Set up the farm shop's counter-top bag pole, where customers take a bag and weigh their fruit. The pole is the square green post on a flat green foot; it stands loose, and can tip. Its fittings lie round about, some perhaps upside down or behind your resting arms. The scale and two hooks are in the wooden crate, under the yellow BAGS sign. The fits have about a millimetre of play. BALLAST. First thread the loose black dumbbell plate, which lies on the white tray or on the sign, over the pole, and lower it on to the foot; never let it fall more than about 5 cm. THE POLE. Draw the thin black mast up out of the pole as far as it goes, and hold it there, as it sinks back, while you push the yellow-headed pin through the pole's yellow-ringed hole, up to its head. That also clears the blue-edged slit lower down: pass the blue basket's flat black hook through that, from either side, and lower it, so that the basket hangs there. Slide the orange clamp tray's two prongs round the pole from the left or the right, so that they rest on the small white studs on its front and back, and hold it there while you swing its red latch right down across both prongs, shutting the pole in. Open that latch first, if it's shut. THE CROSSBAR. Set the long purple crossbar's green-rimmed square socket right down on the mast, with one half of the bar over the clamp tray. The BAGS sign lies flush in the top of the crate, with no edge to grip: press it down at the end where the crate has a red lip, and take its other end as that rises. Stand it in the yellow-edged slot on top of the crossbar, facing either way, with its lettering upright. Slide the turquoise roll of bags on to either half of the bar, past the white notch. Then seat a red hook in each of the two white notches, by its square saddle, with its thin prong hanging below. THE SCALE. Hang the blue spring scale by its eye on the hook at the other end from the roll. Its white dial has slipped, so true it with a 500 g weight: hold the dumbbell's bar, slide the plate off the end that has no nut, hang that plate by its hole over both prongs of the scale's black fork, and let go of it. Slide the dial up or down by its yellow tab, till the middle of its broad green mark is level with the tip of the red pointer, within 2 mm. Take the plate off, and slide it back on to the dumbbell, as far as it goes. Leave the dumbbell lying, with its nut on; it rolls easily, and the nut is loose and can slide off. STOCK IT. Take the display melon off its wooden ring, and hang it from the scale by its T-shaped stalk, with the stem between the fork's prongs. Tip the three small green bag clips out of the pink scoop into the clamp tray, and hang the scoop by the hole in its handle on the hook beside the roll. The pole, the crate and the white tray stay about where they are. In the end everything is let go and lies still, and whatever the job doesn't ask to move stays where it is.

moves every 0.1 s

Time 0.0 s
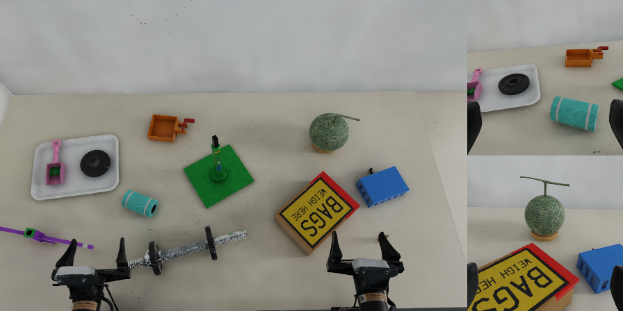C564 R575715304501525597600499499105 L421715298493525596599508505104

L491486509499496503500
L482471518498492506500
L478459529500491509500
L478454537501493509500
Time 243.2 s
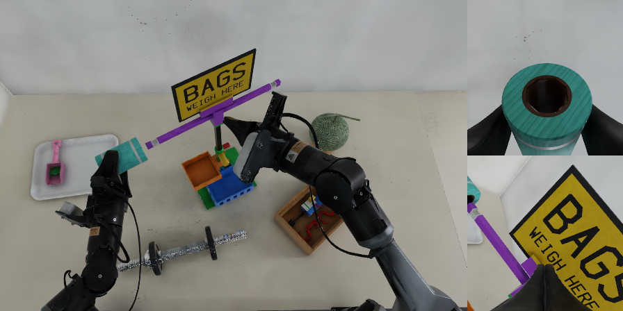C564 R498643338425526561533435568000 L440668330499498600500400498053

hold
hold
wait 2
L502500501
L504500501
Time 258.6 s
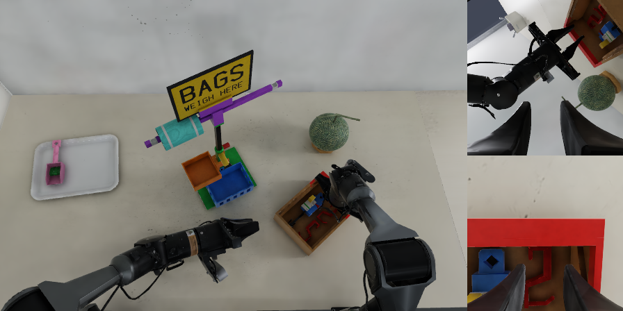C564 R575749332519598505566491425030 L513706307590526534461582542024

hold
hold
R501509501
R501518502500499500500
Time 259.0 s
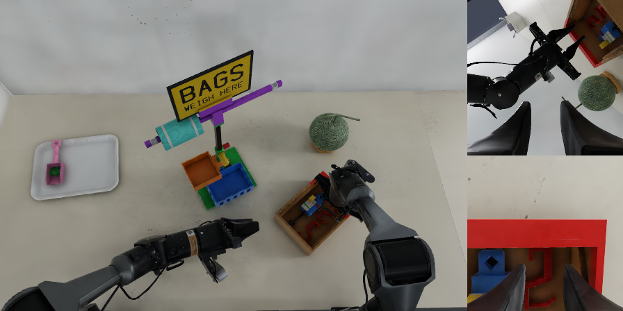C564 R575750332519598505566491425030 L513706307590526533461582542024

R502524503
R503526503500498500500
R502519503
R502513502
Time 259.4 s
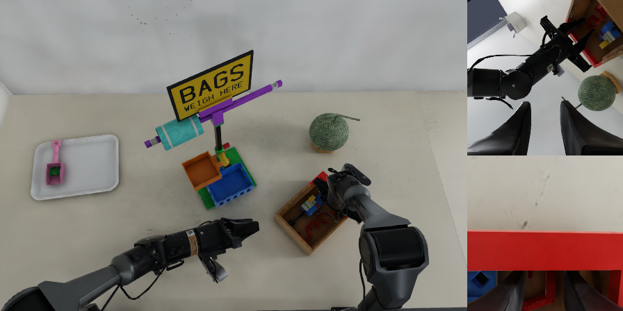C564 R576758333519598505567491427030 L513706307590526533461582542024

R501508502
R501507501
R501504500
R501502500
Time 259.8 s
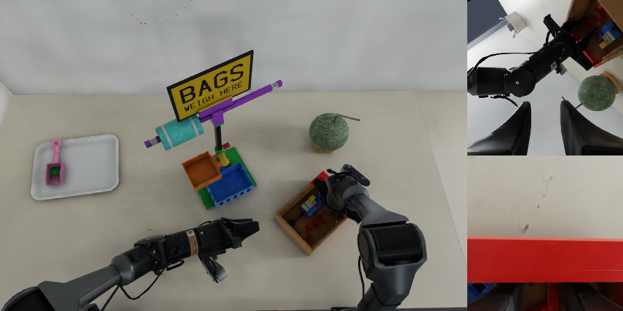C564 R576760334519598505568491427030 L513706307590526533461582542024

hold
hold
R500500500501500500469
R500500500501500500469
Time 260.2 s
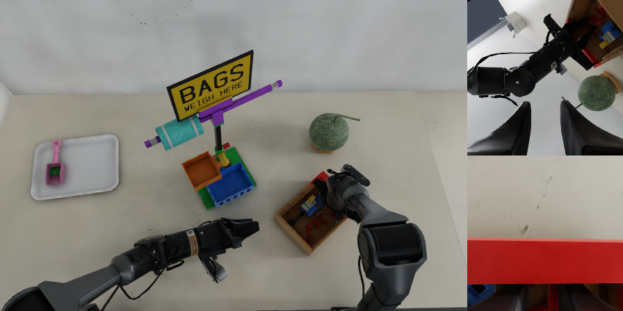C564 R576760334519598505567491427023 L513706307590526533461582542024

R500500500500501500478
R500500500500501500478
R500500500500500500478
R500489499
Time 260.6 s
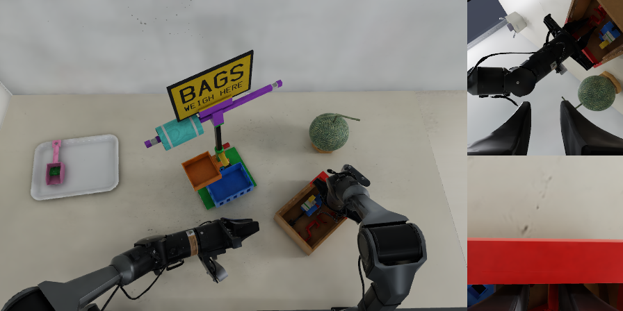C564 R576760334519598506567491426023 L513706307590526533461582542024

R500477499
R500468499
R499464500
R499463500
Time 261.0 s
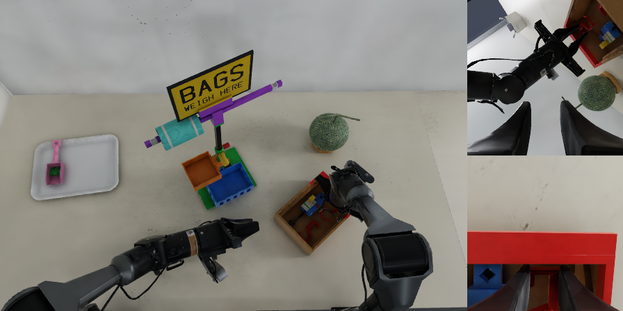C564 R577752334519598506567492426023 L513706307590526533461582542024

R499463500
R498473500
R498484500
R498492500
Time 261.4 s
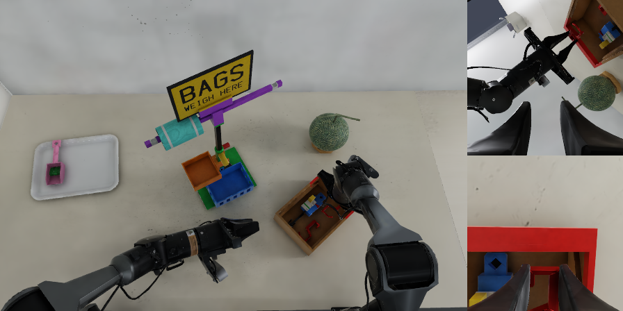C564 R577745334519598506567491426023 L513706307590526533461582542024

R498494500
R498494501
R498494501
R498495501
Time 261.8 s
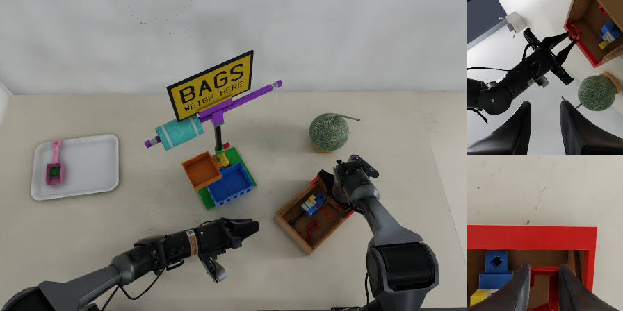C564 R576744334519598506567492426023 L513706307590526533461582542024

R499497500
hold
hold
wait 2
R481488503506494501490
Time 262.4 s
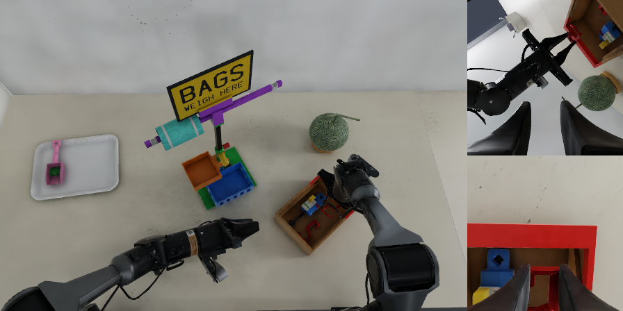C564 R576743334518598507568492427023 L513706307590526533461582542024

R461476505512488502490
R447468503516484504490
R443468499516483505490
R445468495516483507490
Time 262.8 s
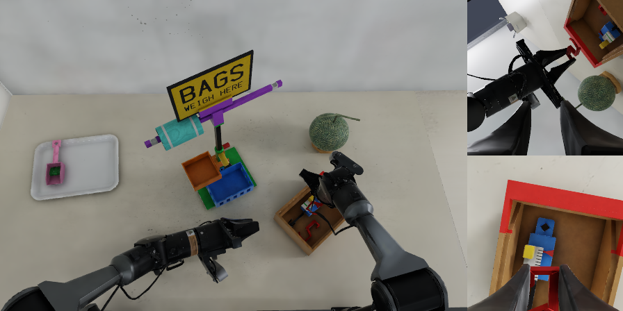C564 R560732334511596525580506440023 L513706307590526533461582542024

R445468491516483508490
R447468486516484509490
R447468483515484510490
R449468479515484511490
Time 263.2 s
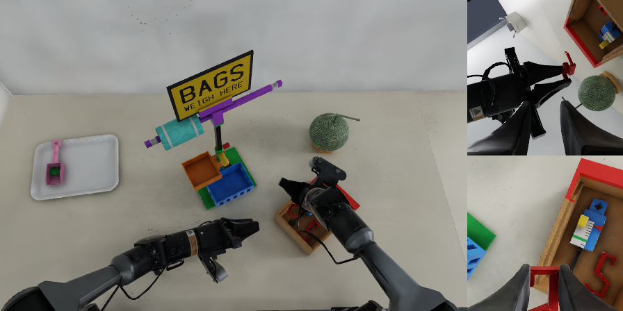C564 R543721329495591541588524459023 L513706307590526533461582542024

R451467476514483511490
R455468472513483512490
R457467470513483513490
R471479480509488509490
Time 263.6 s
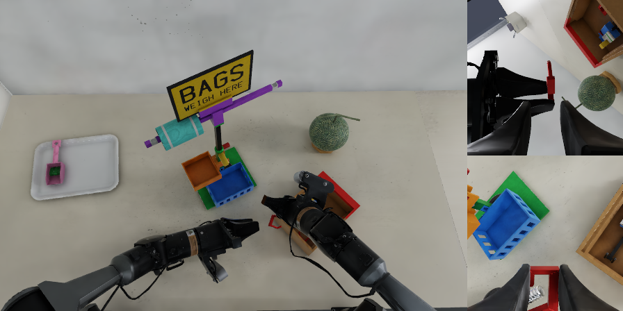C564 R530709319475582551590540480023 L513706307590526533461582542024

R484491491505494505490
R494499498502498502490
R497502500
R497501500
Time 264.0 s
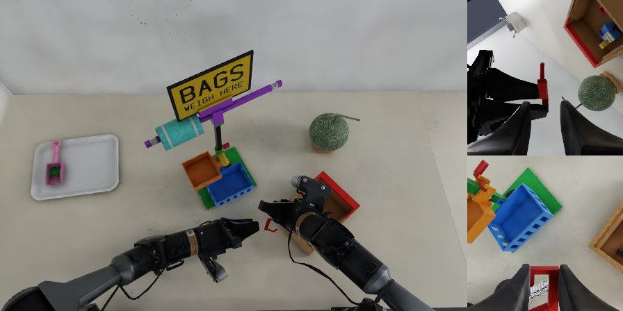C564 R528708317471581552589542483023 L513706307590526533461582542024

R497501501
R497501501
hold
hold
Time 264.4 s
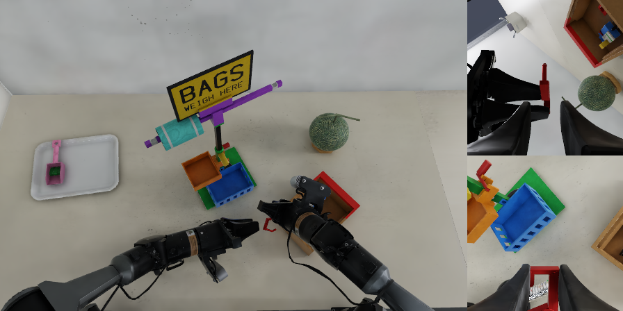C564 R527708318470580552589543484023 L513706307590526533461582542024

hold
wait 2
L509502503
L518504507499498500500
L525506509
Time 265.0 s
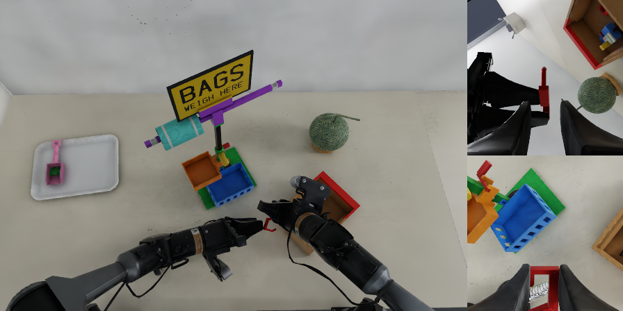C564 R527708318470580552589543484023 L516708308590527534460582542024

L527506510498497500500
L520504508
L513502505
L508501503
